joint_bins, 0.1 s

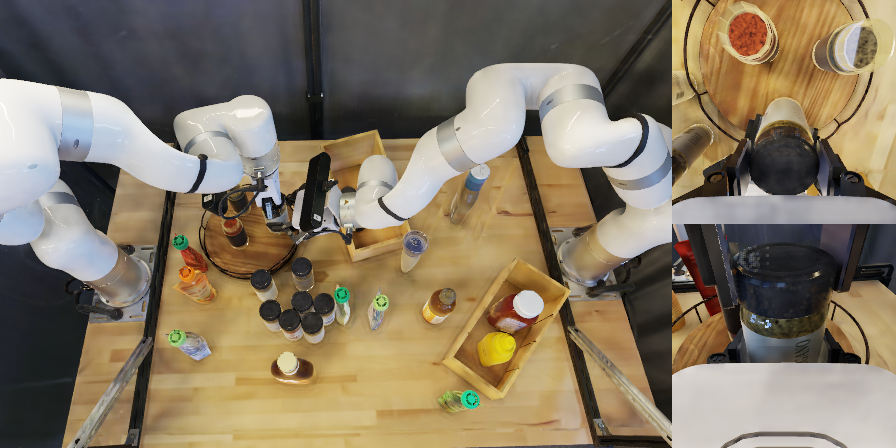R joints 164 -43 -172 83 180 29 -185, 121 188 86, 16 93 -34, 99 -16 0, 55. L joints 35 -15 -17 36 -7 49 -161, 120 187 149, 0 1 -100, 100 9 0, 55. Camera -336 69 984, 43 -2 -90, -5 -100 0

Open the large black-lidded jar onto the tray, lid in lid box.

128 128 128 128 128 128 128 42 132 127 124 129 126 129 94 37
